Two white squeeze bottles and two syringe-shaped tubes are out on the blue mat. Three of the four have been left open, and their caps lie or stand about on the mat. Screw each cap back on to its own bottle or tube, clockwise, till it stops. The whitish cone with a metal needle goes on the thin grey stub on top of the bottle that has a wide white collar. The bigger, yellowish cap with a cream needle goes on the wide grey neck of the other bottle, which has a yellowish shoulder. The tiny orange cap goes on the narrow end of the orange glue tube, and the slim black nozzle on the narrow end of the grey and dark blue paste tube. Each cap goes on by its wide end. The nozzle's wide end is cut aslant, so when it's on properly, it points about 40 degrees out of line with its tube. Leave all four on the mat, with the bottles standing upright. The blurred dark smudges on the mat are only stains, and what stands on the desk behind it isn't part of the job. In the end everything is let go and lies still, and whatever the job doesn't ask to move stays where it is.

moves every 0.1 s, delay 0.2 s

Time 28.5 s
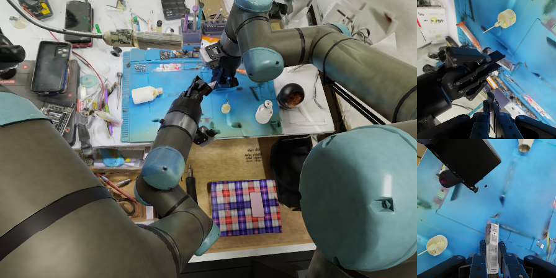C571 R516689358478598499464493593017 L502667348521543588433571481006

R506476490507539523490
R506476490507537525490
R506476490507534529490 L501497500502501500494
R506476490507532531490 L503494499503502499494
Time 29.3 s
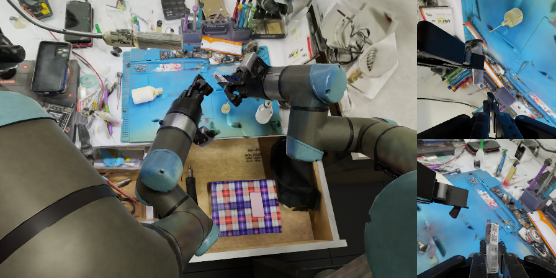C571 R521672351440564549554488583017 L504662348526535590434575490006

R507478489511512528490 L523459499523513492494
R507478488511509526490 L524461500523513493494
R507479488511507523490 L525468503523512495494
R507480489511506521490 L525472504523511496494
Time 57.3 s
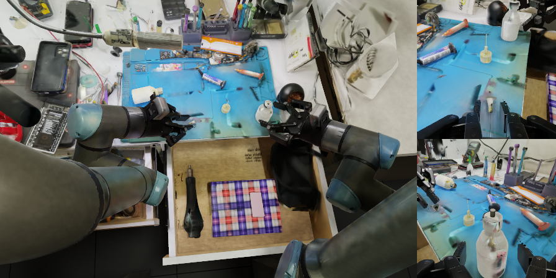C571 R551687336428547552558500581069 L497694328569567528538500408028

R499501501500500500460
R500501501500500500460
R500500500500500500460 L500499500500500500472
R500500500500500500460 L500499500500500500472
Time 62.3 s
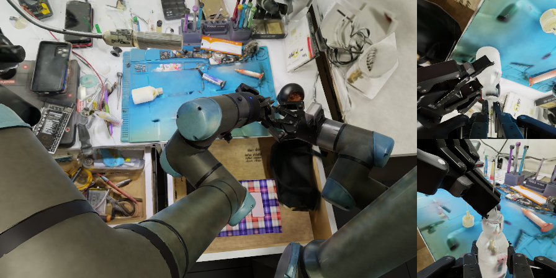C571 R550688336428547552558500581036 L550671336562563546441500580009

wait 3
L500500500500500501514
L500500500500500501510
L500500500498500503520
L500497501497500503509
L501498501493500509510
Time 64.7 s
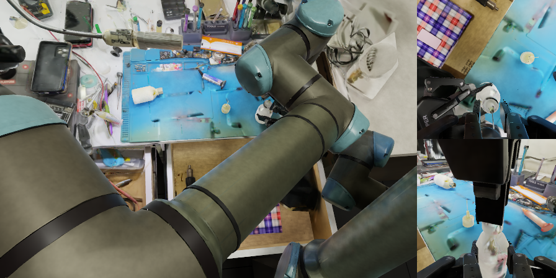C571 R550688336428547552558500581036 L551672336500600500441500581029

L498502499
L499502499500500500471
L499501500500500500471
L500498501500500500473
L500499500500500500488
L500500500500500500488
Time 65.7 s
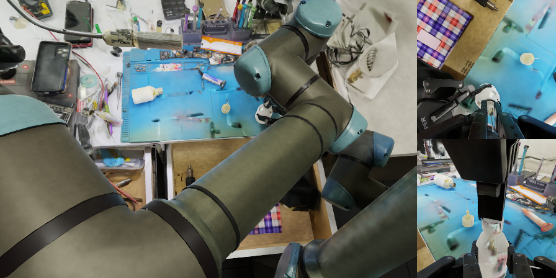C571 R550688336428547552558500581036 L550673336500600500441500581011

L500503499500520500490
L499503499500536500490
L499502499500546501490
L499502499500556501490
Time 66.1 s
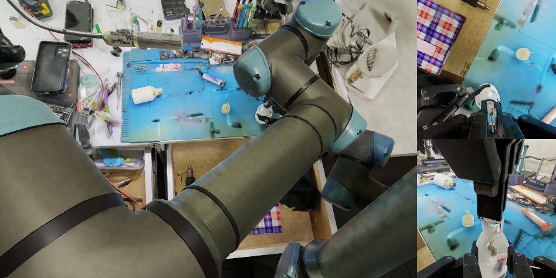C571 R550688336428547552558500581036 L551673336501600500460500592011

L500500500500500500490
L500500500500500500490
L500500500500481500490
L500500500500493500490
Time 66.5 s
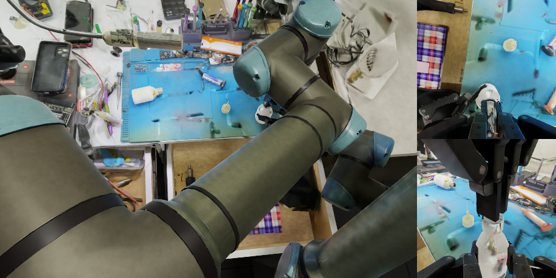C571 R550688336428547552558500581036 L550673336501600500469500595011

hold
hold
L500500500500504500490
L500500500500508500490
L500501499500522500490
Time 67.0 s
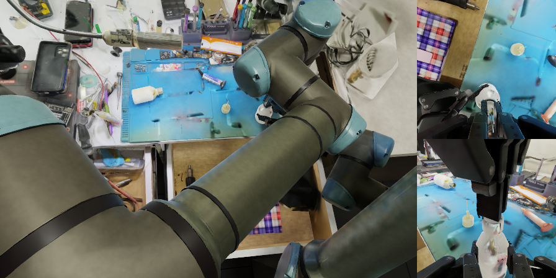C571 R550688336428547552558500581036 L551673336501600500464500593011

L500502499500533501490
L500502499500547501490
L499503498500553501490
L500503498499558501490
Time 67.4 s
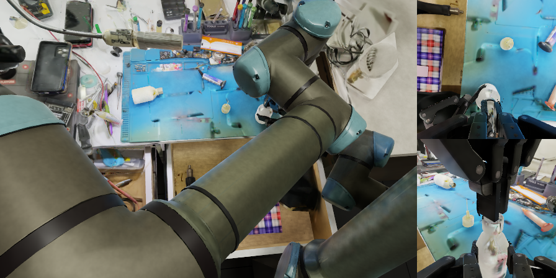C571 R550688336428547552558500581036 L551673336500600501499499600011

L499503498499559501490
L499503498499560501490
L499503499500560501490
L499503499500559501490
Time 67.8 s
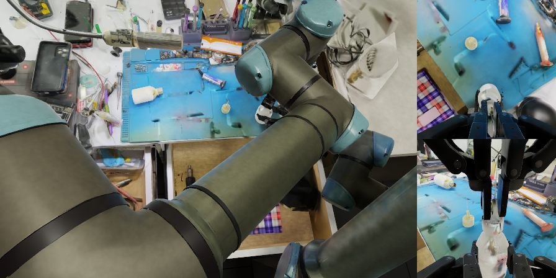C571 R550688336428547552558500581036 L551673336500600500574500568011

L499503499500559501490
L499503499499559501490
L499503499500560501490
L499503499500559501490
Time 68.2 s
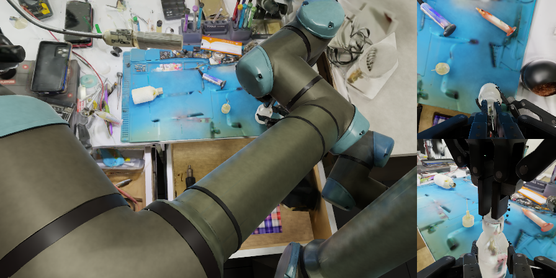C571 R550688336428547552558500581036 L551673336500600500600500509011

L499503498500559500490
L499502498499552500490
L499502498499547501490
L499500498499532501490
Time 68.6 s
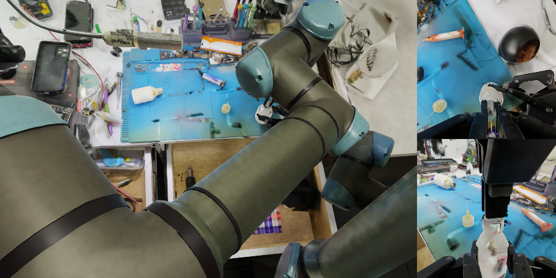C571 R550688336428547552558500581036 L551673336501600501580500440011

L500498498500522501490
L500497498499509500490
L500495498499505500490
L500495498
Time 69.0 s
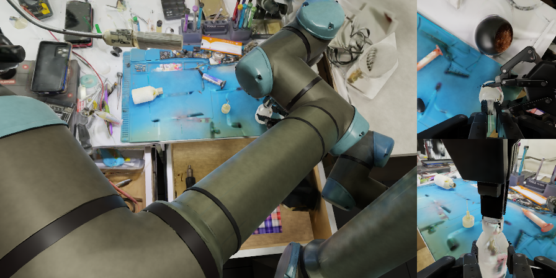C571 R550688336428547552558500581036 L550673336500600501557501418011

L501496499
R501502500 L501496499
R501502500 L501496499
R501502500 L501497499
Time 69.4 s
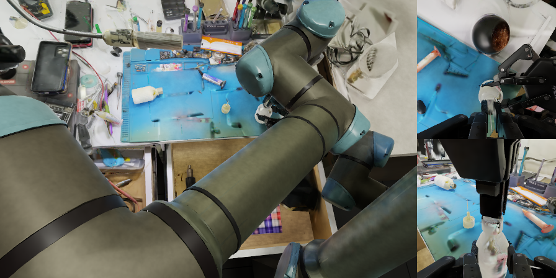C571 R550688336428546552558499581036 L550672336500600500556500417011

R501502500 L501497499
R501502500 L501497499
R501502500 L501497499
R501502500 L501497499
R501502500 L501497500
R501502500 L501497500
R501502500 L501497500
R501502500 L501498500
R501502500 L501498500
R501502500 L501498500
R501502500
R501502500
R501502500
R501503499 L500500500
R501503499 L500501500501500500514
R501503499 L500502500
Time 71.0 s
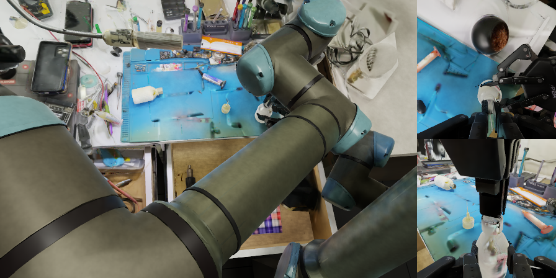C571 R550687337428546552558499581036 L550672336500600499556500417010

R501503499 L500501500500500500512
R501502500 L498501500
R501501500499500500520 L497492500
R501501500499500500520 L497485500
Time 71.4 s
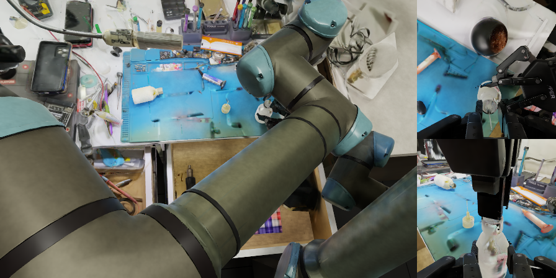C571 R550688336428547552558499581036 L551671335501600500556500417022

R505497497500500500533 L491477499501500502500
R509494494501500500527 L486476497501500504500
R516486489501499499516 L467485494502502508508
R521481485502498497500 L454495491503503511508
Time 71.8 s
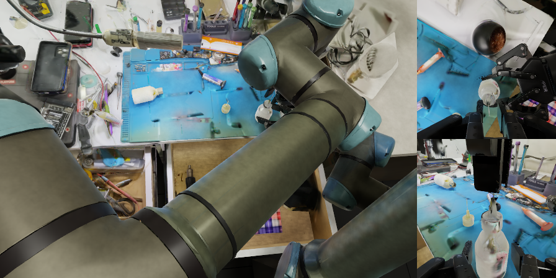C571 R552687335428547552558500581065 L549663335499600501556501417022

R521468487507492490500 L436510490506507514513
R518460490512487484500 L430517492507510515506
R508450499518479477494 L430525497508515515509
R503447503521475473494 L435526501508516514500
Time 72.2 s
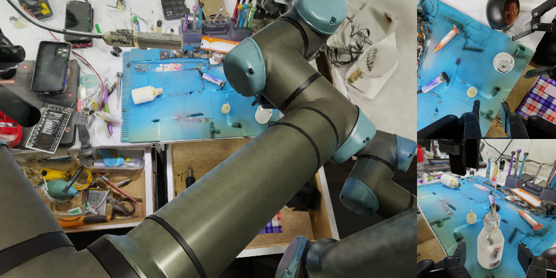C571 R558678331429550549551489585069 L530663332485599508549514414035

R491449506524468469490 L437527505508516514508
R486453505524465468495 L437526507507514514505
R474463503524461468491 L436524510506510514508
R469469501523459468495 L436522512504507513500
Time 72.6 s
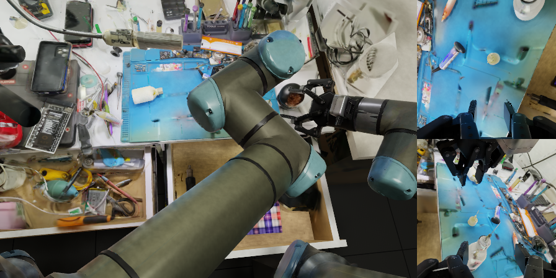C571 R557660332433563540507453588059 L507672333471593522527530409044

R460480499522455468491 L437519514503502513507
R457486499520453469495 L438517516502498512500
R455498499517452471491 L440516517501494511506
R457505500514453472495 L442515517501493510500
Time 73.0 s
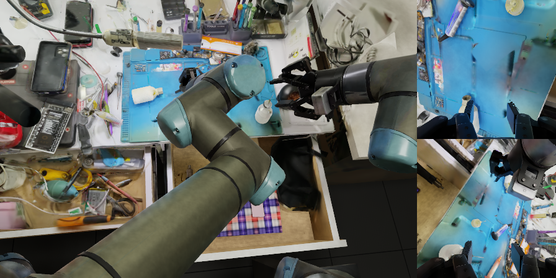C571 R544652332444579526443441558049 L485677338459587528518538409051

R464519504510454474492 L451512514500493508500
R469528508508455475500 L459510512500494507500
R478546514503454476492 L473508507500496505500
R482557518501453476495 L482507504500498504500
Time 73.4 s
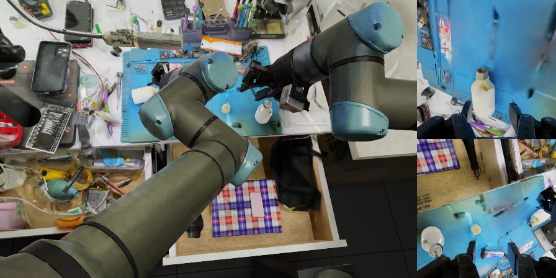C571 R531657334463592511408462505041 L468681344449582525522541411053

R489557518498459480493 L492505501
R491549514497466484500 L495505500
R495529508497480491500 L498504499
R496517505498489495500 L498504499
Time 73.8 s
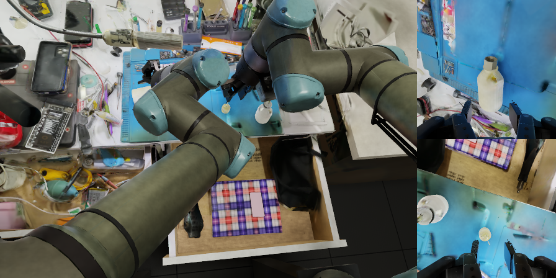C571 R526676340486599497411486456033 L464681345446580525522542412053

R499504501499497499500 L498504499
R499502500 L498503499
L498502499
hold
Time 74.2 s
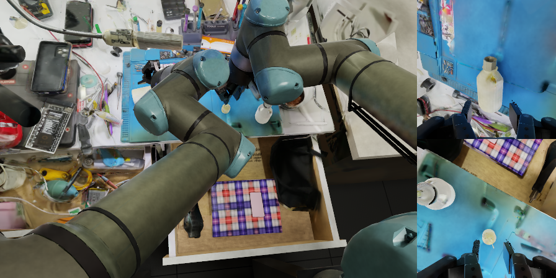C571 R525680341491599494415489448033 L464682345445580524522542412053

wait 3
R500502500 L500502501
R499504500 L500504502
R499511500 L499510504
R498517499 L498514507
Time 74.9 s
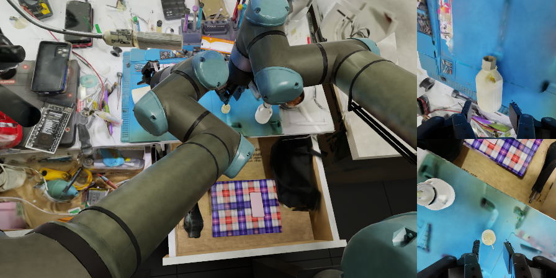C571 R525680341491599494415489448033 L463683345445580524522542412053

R498523499 L497518509
R497524499 L497519509
R498520499 L498516507
R499515499 L499512506
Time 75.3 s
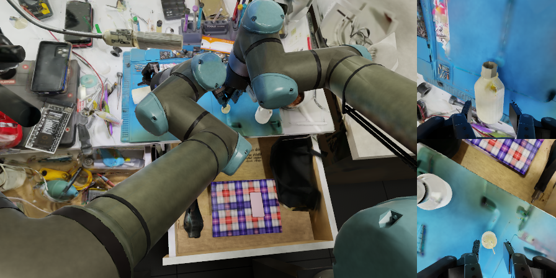C571 R525687341491599494415489448033 L462689348445580524522542412053

R500508499 L500506504
R500505499 L500503502
R500502499
hold
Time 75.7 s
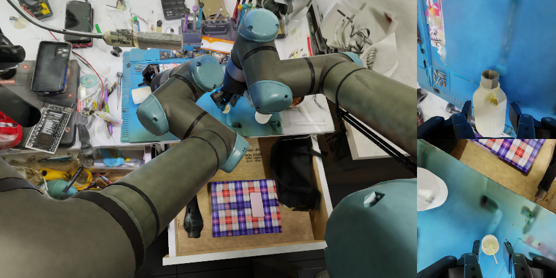C571 R524691341491599494415489448033 L462692349445580524522542412053

R500501499500500500466 L500500500500500500460
R500501499500500500466 L500500500500500500460
R500500500500500500468 L500500500500500500460
R500500500500500500483 L500500500500500500465
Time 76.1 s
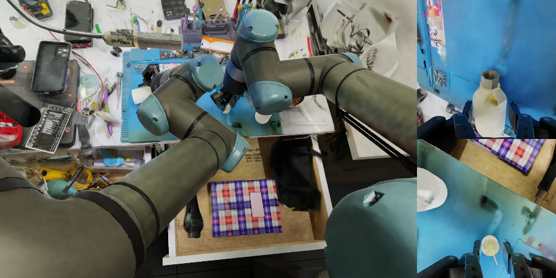C571 R524691341491599494415489448016 L462692349445580524522542412035

R500500500500500500493 L501498499500500499465
R500500500500500500493 L501496498500500499465
R500497500500500500493 L504490495503499497490
R500494500 L506485493506498496490
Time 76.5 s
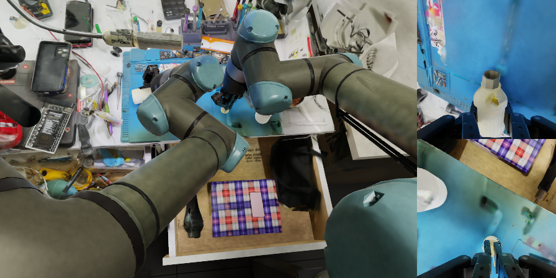C571 R524691341491599494415489448007 L462692349446580524522541412035

R500485499501497500493 L514483491514496489490
R499478500502495500493 L519485491520494484490
R499469498503488499493 L526488491527491474490
R498465496503483498493 L529491491529489469490
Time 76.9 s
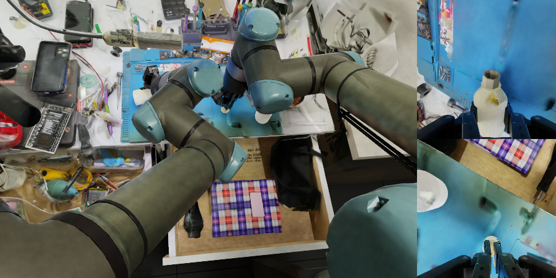C571 R524686340491599495418490444007 L467687346456582536534553422035

R498462494504477497493 L532493491529489464490
R498462494504475497493 L533493491527489462490
R498463494504474497493 L538494491523492462490
R498464494503474497493 L542497491520493462490
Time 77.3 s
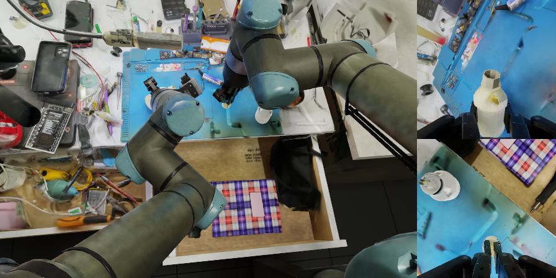C571 R523674338496600497436495424007 L478684342486578561567553448035

R498470494503479497493 L552501491516496465490
R499475496502483498493 L558503491514497465490
R500485497501490499493 L563505491511500468490
R500490499501493499493 L563506491510501468490
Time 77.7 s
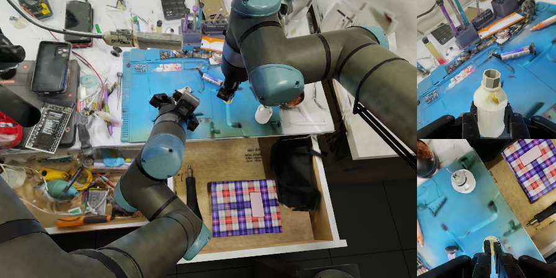C571 R523665336499600499455499411007 L494684340511565575587531461035

R500496499 L558507493507502475490
R500497500 L552508494506502480490
L537508496503501489490
L526509497502501494490
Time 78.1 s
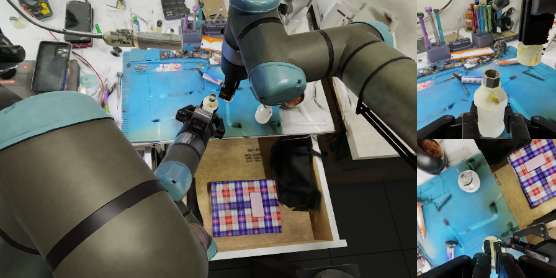C571 R523662336500600500460500408007 L517687337533549581592503461035

L513507499
L508506499
L503503500
L502501500
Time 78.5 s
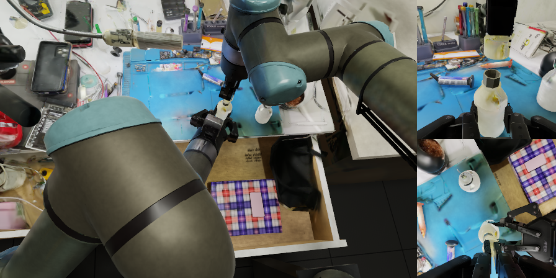C571 R523662336500600500461500408007 L522689336535547581592500460035

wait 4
R500502500
R500504500
R500510501501500501493
R501515501502500502493
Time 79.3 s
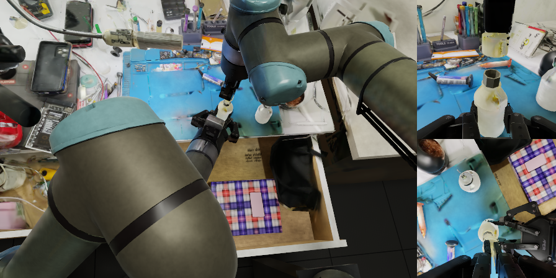C571 R523662336500600500461500408007 L522689336535547581592500460035

R501518501
R500517500501500501493
R499515501
R499514500
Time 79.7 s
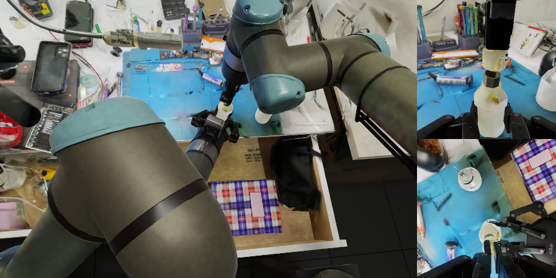C571 R523667336498600503461502408007 L522689336535547581592500460035

R499512500
R500512499
R500509499
R500508499
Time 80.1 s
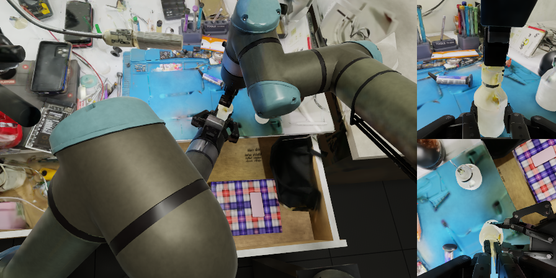C571 R523672337498600503461502408007 L522689336535547581592500460035

R500505499500502500493
R500505499499503500493
R500504498499513501493
R500504498498521501493
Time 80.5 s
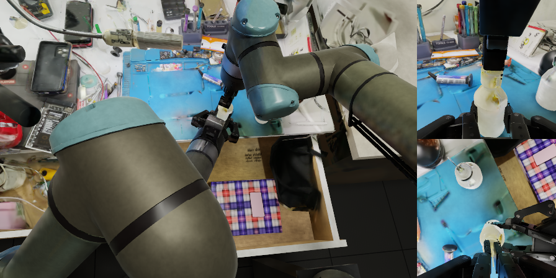C571 R523672337498600504459503409007 L522690336535547581592500460035

R499504498498538501493
R499503498498547501493
R499503498498556502493
R499502498498557502493
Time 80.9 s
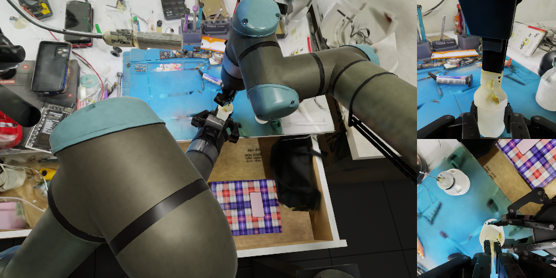C571 R523673337498600503427501432007 L522689336535547581592500460035

R499502498498559502493
R499502498498560502493
R499503499498560502493
R499503499498560502493
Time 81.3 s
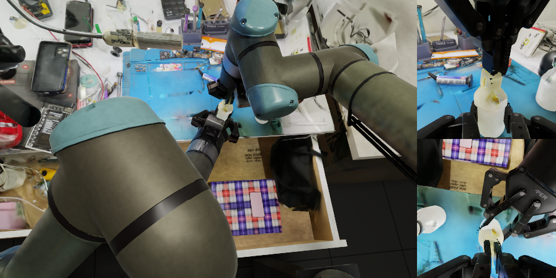C571 R523673337498600503400498499007 L522689336535547581592500460035

R499502499498559502493
R499502499498559502493
R499502499498559502492
R499502499498560502492
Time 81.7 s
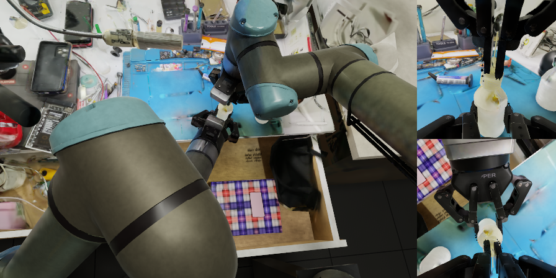C571 R523673337498600503433496574007 L522689336535547581592500460035

R499502499498560502492
R499502499498559502493
R500501499498554502493
R500501499498549502493
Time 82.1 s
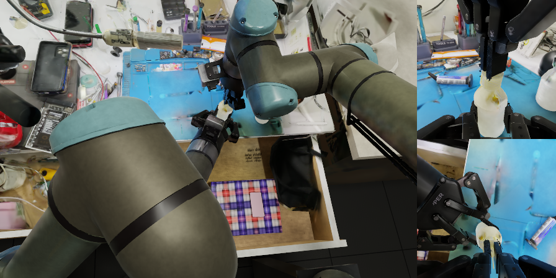C571 R523673337498600504492496600007 L522689336535547581592500460035

R500499499499534501492
R500498499499523500492
R500496499499510500492
R499495500500505500492
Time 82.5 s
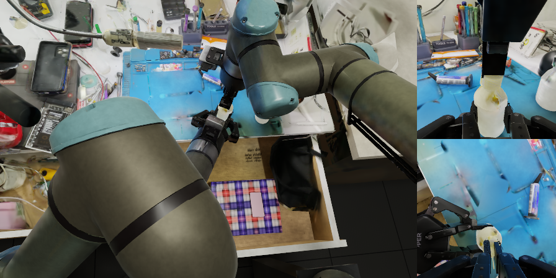C571 R523673337498600503539498592008 L522689336535547581592500460035

R499495501
R499496501 L499502500
R499497501 L499503499
R499497501 L499503499
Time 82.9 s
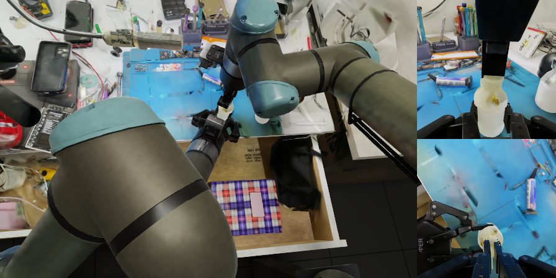C571 R523672336498600503543498590007 L523689337535546581592500460035

R499497501 L499503499
R499497501 L499503499
R499498501 L499503499
R500498501 L499504499
L499504499
L499504499
L499504499
L499504499
L499504499
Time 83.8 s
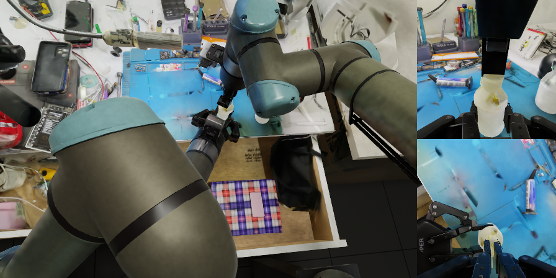C571 R523671337498600503543498590007 L522688337535546581592500460035

L499504499
L499504499
R500501500 L499504499
L499504499
R500503500499500500514 L499505499
R500504500 L499505499
R500504499499500500511 L499506499
R500505497 L499503499
R500499497499500500504 L500502499
